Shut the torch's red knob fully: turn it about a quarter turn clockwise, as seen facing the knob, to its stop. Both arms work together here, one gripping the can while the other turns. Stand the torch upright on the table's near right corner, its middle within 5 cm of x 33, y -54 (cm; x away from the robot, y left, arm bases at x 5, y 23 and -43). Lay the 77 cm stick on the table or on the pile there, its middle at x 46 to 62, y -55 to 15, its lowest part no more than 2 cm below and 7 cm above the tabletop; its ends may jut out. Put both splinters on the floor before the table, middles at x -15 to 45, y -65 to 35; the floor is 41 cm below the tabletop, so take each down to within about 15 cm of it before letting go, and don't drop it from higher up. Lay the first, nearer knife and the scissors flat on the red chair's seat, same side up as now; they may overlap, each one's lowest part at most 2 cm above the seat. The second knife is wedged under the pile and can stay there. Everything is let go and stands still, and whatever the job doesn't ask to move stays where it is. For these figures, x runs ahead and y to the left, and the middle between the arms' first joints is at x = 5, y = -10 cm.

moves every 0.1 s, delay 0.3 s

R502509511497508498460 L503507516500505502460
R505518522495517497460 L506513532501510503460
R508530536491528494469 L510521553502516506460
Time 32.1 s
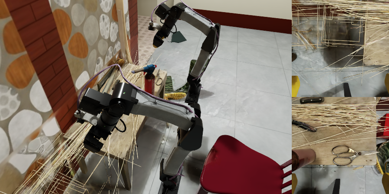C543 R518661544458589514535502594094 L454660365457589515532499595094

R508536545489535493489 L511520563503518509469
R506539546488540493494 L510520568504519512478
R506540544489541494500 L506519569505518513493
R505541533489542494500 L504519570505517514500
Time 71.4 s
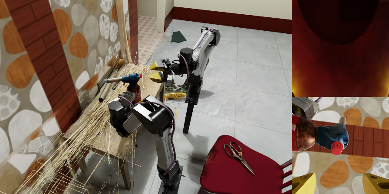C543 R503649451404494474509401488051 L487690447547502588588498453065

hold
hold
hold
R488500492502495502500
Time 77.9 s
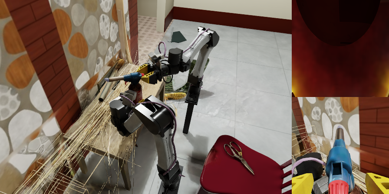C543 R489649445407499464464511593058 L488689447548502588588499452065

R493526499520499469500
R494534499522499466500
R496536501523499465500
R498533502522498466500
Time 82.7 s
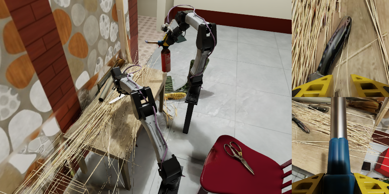C543 R530677565429570494499507600030 L471722499514577563597503474018

R492485490501495510490 L508534490491500497500
R493486488500495509490 L509534490491500496500
R494486488500496509490 L509533489491500496500
R494486489500496509490 L508533489491500496500
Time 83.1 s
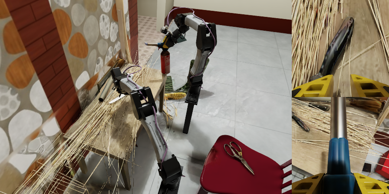C543 R530677566428569495497504600030 L470722500513576564597504475018

R494486488499496509490 L508533489491500496500
R494487488499496509490 L509533489491500496500
R493487488499496508490 L509533490491500496500
R494487488499496508490 L509533490491500496500
R494487489499496508490 L509533489491500496500
R494487489499496508490 L509533489491500496500
R494487489499497508490 L509533489491500496500
R494487489499497508490 L509533489491500496500
R494487489499497508490 L509533489491500496500
R494487489499497508490 L508530490492500497500
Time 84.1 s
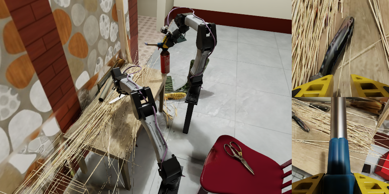C543 R530677565427569495496504600030 L470722500513576564597504475018

R494487489499496508490 L506521493494500497500
R494488489499497508490 L505509496496500499500
R495491491499497506490 L504501499
R496493492499498505490 L503498500
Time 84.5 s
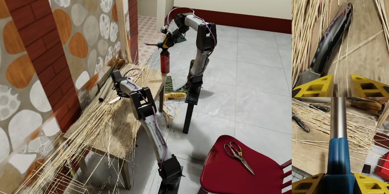C543 R529676565426567495496503600030 L472730497515579559597500475018

R496494493499498504490 L503497500
R496495493498498504490 L503497499
R496495493498498504490 L503497499
R496495493498498504490 L503497500
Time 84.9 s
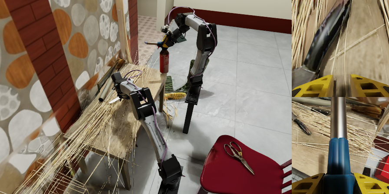C543 R529675564425566495495502600030 L472731497515580558597500475018

R496495493498498504490 L503497500
R496495493498498504490 L503497500
R497496494499498504490 L503497500
R498497495499498503490 L503497500
R499498497 L503497500
R499499498 L502496501
L500496501
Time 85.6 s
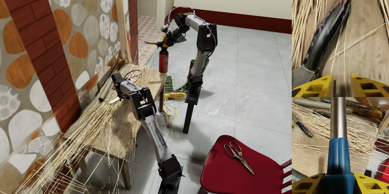C543 R528674563423564494494503600030 L472731496515580557597500475018

L499496501
L499496501
L499496501
R497511500 L499499501
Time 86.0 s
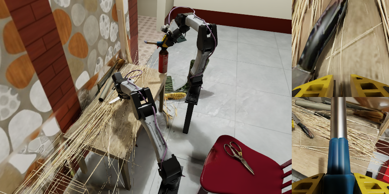C543 R528673563423563493494503600030 L473732496516581557597499474018

R493522501500499501490 L499503500501501500500
R493526502 L500507500
R493522505501500502490 L500510499500501499500
R495515508503502502490 L500514499
R496512509503502502490 L500516499
R497507507502502502490 L501517499500502499500
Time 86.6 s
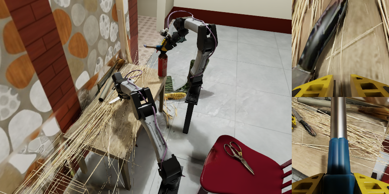C543 R527681561423563489492506599030 L473732496516581557597499474018

R498507507 L501516498
R499509508502501499529 L501513499
R499510508502501497529 L501512498
R500510507501501497525 L501512497498501498482
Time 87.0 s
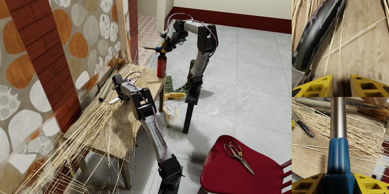C543 R526682561421561491492505600030 L473735496516581556597499474018

R502512506500502495500 L501512496498501498482
R506496506499505493500 L502512496498501498495
R510479506499507492500 L502512495498501498500
R504461497500507488480 L502512495498501498500
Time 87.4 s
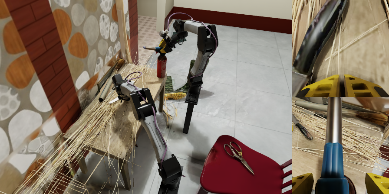C543 R524681562419559492491502600057 L473735497516580558596500474000

R499454487500506485480 L502512495498501498500
R483478467500500479490 L503500495500501499500
R472505456499495475500 L505488495502501500500
R465527452499493472500 L506475491504501501500
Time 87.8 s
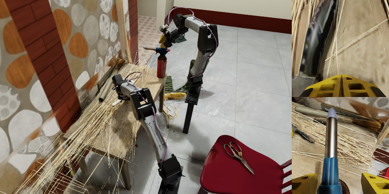C543 R522666561419559495491497600038 L473735497516580558596500474000

R463531459502495471500 L508462489505501502500
R460532468507496472500 L510444476504500502500
R456533472510495472500 L509427469505500503500
R456544477514494472500 L512423456504500504500
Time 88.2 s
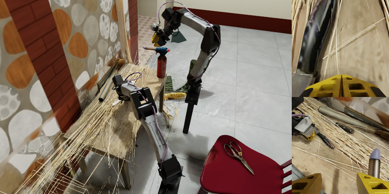C543 R508664539432570478470500595038 L474735494516580557596500473000

R456553482517492472500 L514428448503500504500
R461567490521491472500 L518445437499500504500
R464575497525489472500 L517460431496500503500
R469581503527487474500 L515469431495499503500
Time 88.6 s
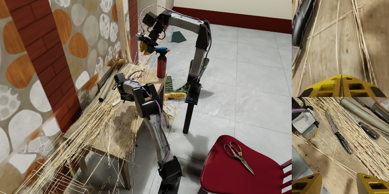C543 R491671522453583470451503587038 L481720481517581556596499472000

R471582507529484475500 L514470433495499503500
R476583510526484480500 L509484452497499503500
R479583512523485484500 L504499470499499503500
R489574516515490492500 L499504485
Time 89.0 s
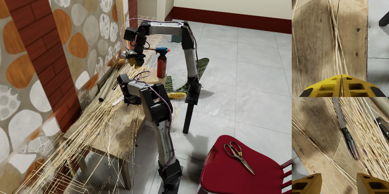C543 R478693514479595476437505577038 L487712459517585550596497472000

R493564519509495500500 L496501493502499503500
R497549520507498501500 L493490500504500504500
R496535518507500502500 L492487502505500504500
R493520519507501502500 L493487501504499503500
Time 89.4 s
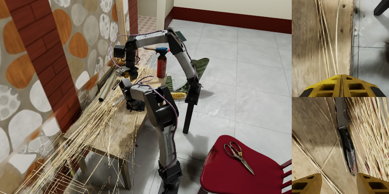C543 R473714512492598482427506568038 L490715451517587545596495473000

R496518518507501500500 L493488501504499503500
R501517518508502498500 L493487501504499503500
R504518517508502496500 L493487501504499503500
R506517517507502495500 L494488501504499503500
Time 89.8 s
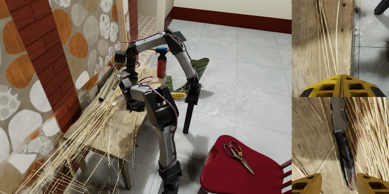C543 R472719512488597481426503567038 L489715451517587546596496472000

R506516517507502495500 L494487501504499503500
R507516517507502495500 L494487501504499503500
R507516517508502495500 L494488500504499503500
R507516517508502495500 L494488500504499503500
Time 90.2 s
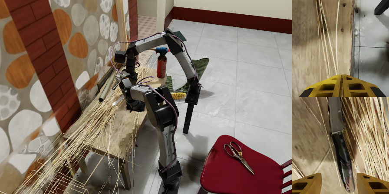C543 R471719512486597481425502566038 L489715451517587546596497472000

R507516517508502495500 L494488500504499503500
R507516517507502495500 L494488500504499503500
R507516517508502495500 L494488500504499503500
R507516517508502495500 L495488500503499502500
R507516517508502495500 L496488500503499502500
R507516517507502494500 L496488499503499502500
R508516517507502494500 L496488499503499502500
R507515516507502495500 L496488499503499502500
